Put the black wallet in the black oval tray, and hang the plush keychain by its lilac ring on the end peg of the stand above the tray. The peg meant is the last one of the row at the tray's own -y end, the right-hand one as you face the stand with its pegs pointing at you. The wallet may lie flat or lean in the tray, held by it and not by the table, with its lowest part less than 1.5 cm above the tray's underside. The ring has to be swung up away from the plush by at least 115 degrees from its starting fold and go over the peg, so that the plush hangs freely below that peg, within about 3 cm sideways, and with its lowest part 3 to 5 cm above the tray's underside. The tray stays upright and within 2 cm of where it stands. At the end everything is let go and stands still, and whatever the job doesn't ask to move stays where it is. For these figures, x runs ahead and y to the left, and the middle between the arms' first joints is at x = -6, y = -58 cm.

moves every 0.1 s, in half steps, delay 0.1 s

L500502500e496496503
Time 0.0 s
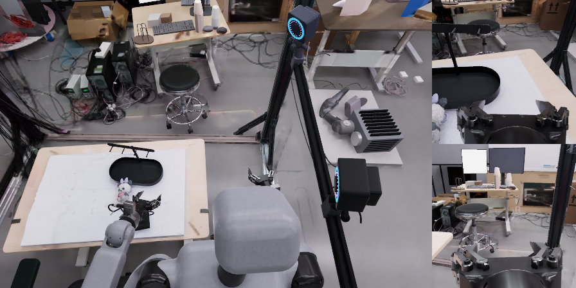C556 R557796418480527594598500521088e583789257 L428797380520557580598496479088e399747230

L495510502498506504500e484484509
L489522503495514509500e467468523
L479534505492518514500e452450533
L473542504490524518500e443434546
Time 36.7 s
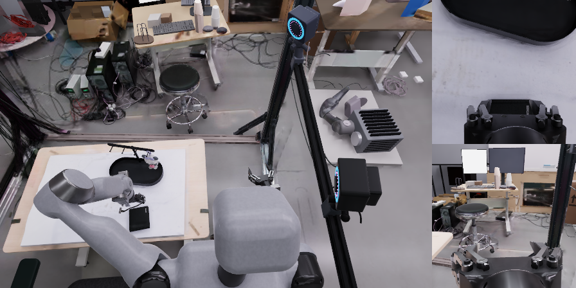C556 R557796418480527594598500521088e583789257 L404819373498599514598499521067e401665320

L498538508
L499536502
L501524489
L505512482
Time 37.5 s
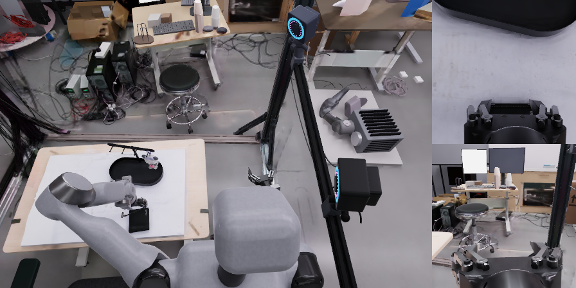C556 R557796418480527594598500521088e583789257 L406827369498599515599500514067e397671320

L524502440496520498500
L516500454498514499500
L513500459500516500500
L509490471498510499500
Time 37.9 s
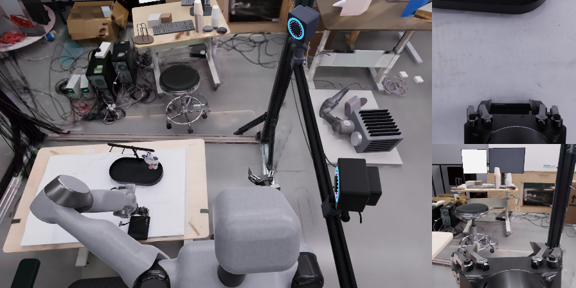C556 R557796418480527594598500521088e583789257 L409827360500599515600500499067e397669317

L505478491
L502458505
L501448503
L502466501
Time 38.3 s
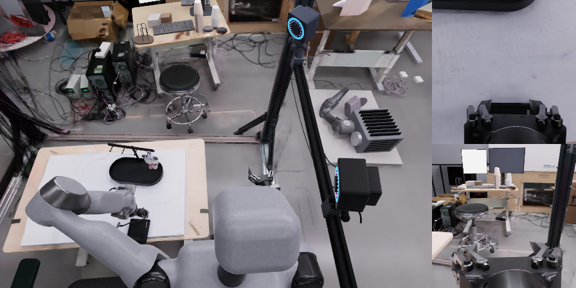C556 R557796418480527594598500521088e583789257 L410822358501599514600500496067e397665314

L502488501
L502498496
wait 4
L500494488508488493493
L499488477517476489493
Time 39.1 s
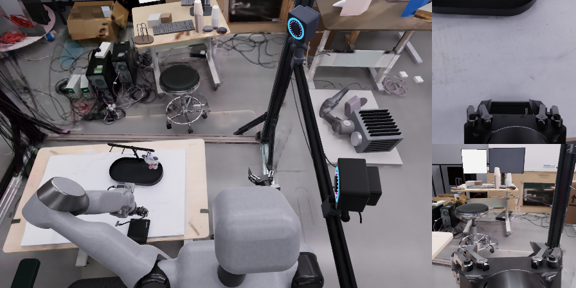C556 R557796418480527594598500521088e583789257 L410818358501599516600499497066e397662310

L500488463519470485486
L502488462518470487488
L501488464518470487492
L503488465519470485500
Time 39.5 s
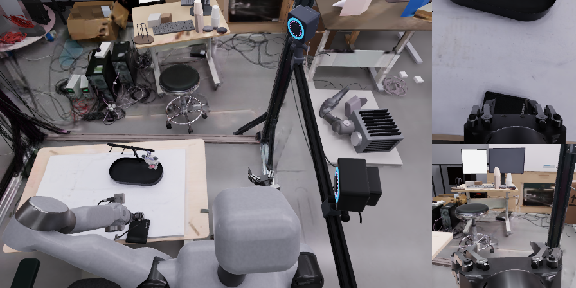C556 R557796418480527594598500521088e583789257 L410816353505595530598490516052e392661297

L501488464519470485500
L502488462519470485500
L502490462518472485500
L502494462518472485500
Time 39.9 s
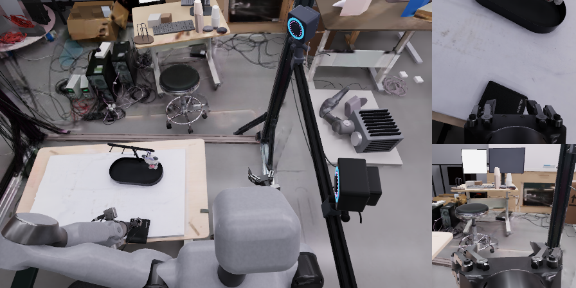C556 R557796418480527594598500521088e583789257 L410813347506589545591476534051e390660287

L499496465518472485500
L502498462517472482500
L500500466518474480500
L500504466518476480500
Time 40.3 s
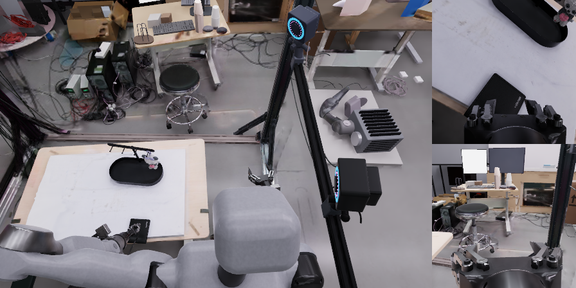C556 R557796418480527594598500521088e583789257 L410811341507581559579460546051e388662281

L496506466518476480500
L495508468518476480500
L495512468519476478500
L497514469520478477500
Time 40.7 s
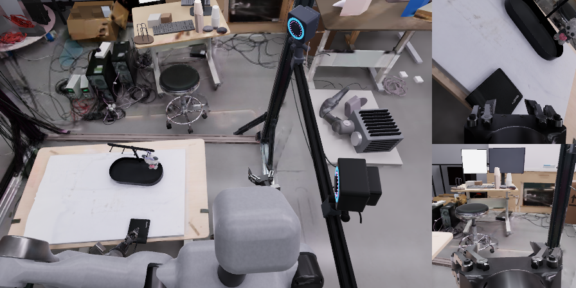C556 R557796418480527594598500521088e583789257 L410811335508570571564442551051e384669276

L494516469517478477500e476560464
L493516471517480477500e478562465
L496516473520480477500
L496518470518480476500
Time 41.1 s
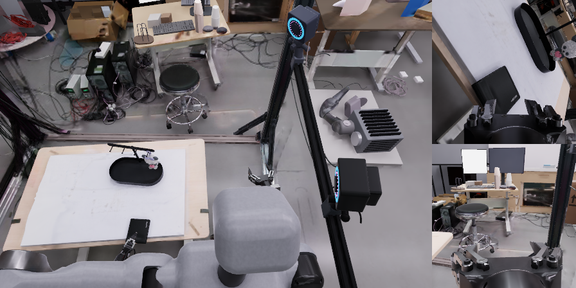C556 R557796418480527594598500521088e583789257 L410813330507557582544425549051e380681271

L497522471518482476500
L496522475518482476500
L498526478518484476500
L498524483512492477500
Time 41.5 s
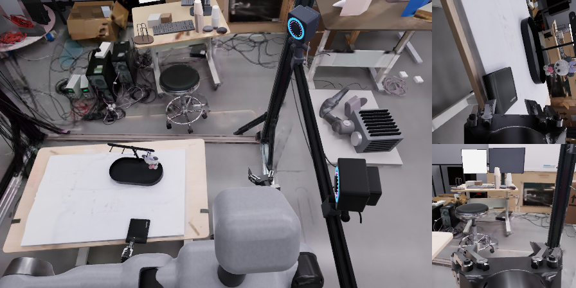C556 R557796418480527594598500521088e583789257 L410816326505545589523413543051e377695269

L499518493512492486500e500542470
L496514498510492494500
L501512503511490492500e508538431
L503516504513490489500e519542390
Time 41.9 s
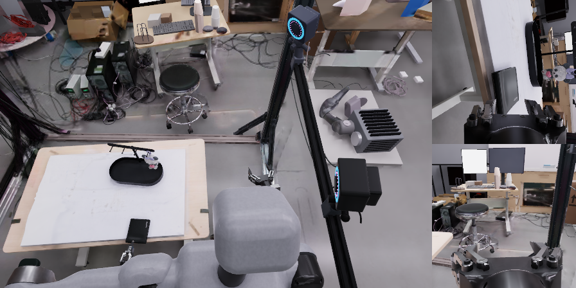C556 R557796418480527594598500521088e583789257 L409818323505540592514409539051e377702263

L504522502515490485500e531550360
L512530502515490481500e540568356
L524534506515492476500e545578367
L518524510510494485500e537560406
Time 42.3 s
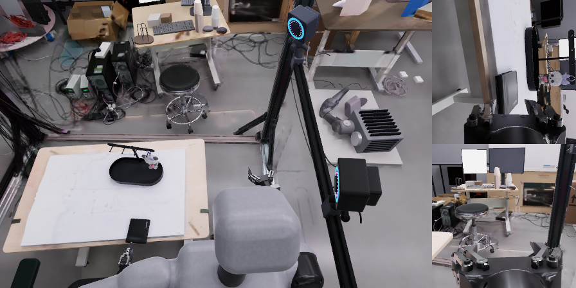C556 R557796418480527594598500521088e583789257 L407819322504535594508407535051e380704248

L500510509505496498500
L495500504
hold
hold
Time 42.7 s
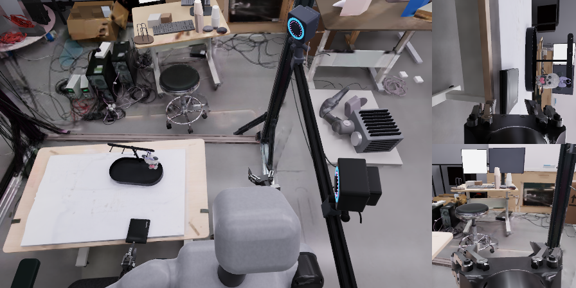C556 R557796418480527594598500521088e583789257 L410822324503530595501405530051e385712236

hold
L498508517
L496516537
L496512545e523530462
L498512542e532532449
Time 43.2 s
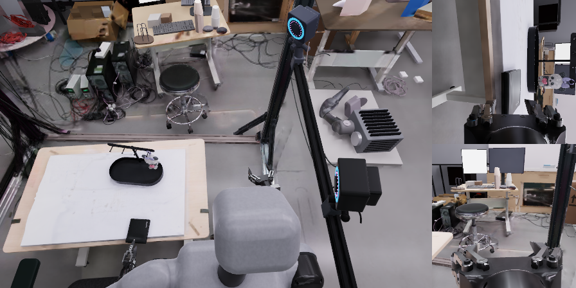C556 R557796418480527594598500521088e583789257 L410825328504531595502405531051e385714236

L491506534
L495502534
L499496518501502498460e521512470
L502488505501502498460e525502463
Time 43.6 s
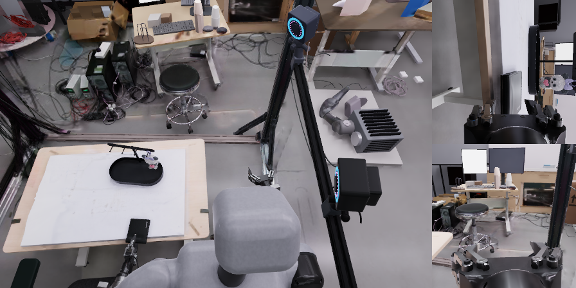C556 R557796418480527594598500521088e583789257 L410826334504531595501405531046e389719230

L491480500502498501460
L498478504502500501478
L499482502500500500483
L501482503500500500484e508488486
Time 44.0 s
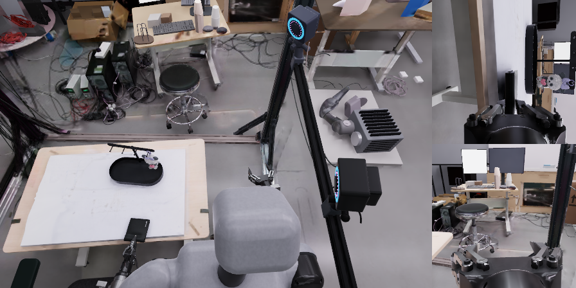C556 R557796418480527594598500521088e583789257 L409824334504530595501405530017e392718226

L502474505500500500484e509482484
L501466507
L502454517
L504448527
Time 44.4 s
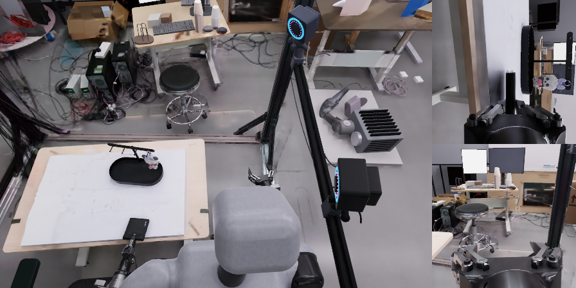C556 R557796418480527594598500521088e583789257 L409819335504531595501405531015e392714224

L505464521
L504484509
hold
L501498503
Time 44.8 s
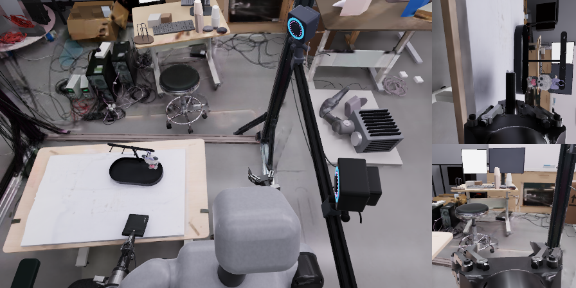C556 R557796418480527594598500521088e583789257 L409813337504531595501405531015e391709225

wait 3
L490478531495500502490
L480458562488500500490
L476436590487504502490
L473434595486504501490
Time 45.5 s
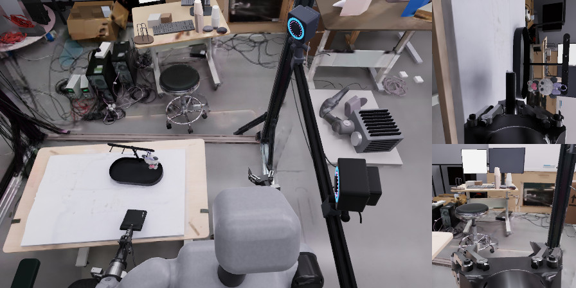C556 R557796418480527594598500521088e583789257 L406809345503537593501407537015e390705226

L475444587487504502490e500494500
L478456577490504501490e498510504
L475464571492502502490
L484474550
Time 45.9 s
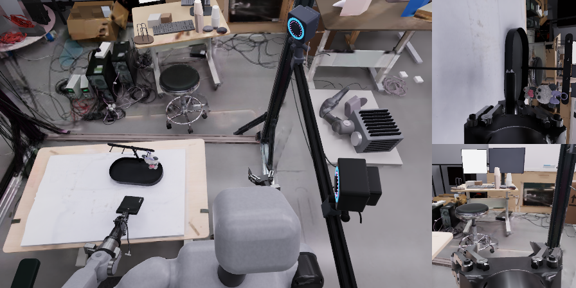C556 R557796418480527594598500521088e583789257 L401801361505547588502412547015e389703228

L484482550495502502490
L477492558488500500490e482526529
L474480577492502502490e478530540
L480484553
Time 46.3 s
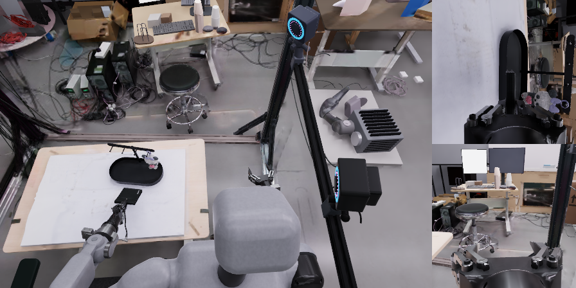C556 R557796418480527594598500521088e583789257 L398799371506553585503415553015e386706234

L478488552495500502490
L476498557488500500490
L474486577491502504490e478528557
L479490550494502503490e490530531
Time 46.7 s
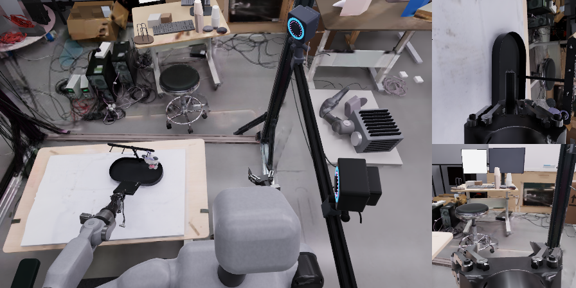C556 R557796418480527594598500521088e583789257 L394798382506559581504419558015e382709243

L478490552496500500490
L475496559491500500490
L472486576492500502490
L481486556
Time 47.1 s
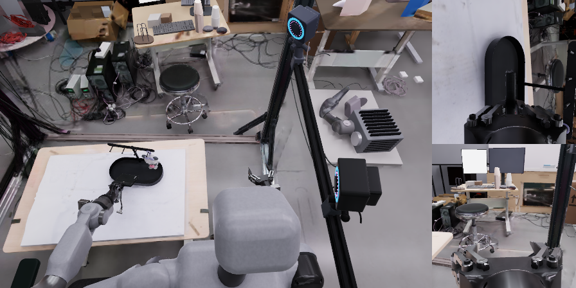C556 R557796418480527594598500521088e583789257 L390797393506564577505423564015e380717251

L482492554495502502490e497542546
L481502560488502500490e496546562
L475494580491500500490
L481502585491500500490
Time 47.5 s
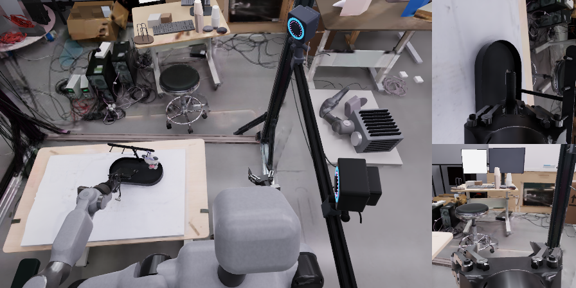C556 R557796418480527594598500521088e583789257 L387797404506569572506427568015e379726262

L483514582490500501490e533622586
L499508561e535612560
L505512549499498497490
L499524543497500501490
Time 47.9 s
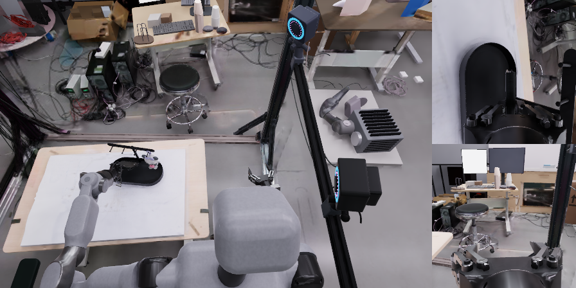C556 R557796418480527594598500521088e583789257 L385800416506573568507432573015e383743275

L508536536e540570544
L504536525e544574533
L503530520
L499526515
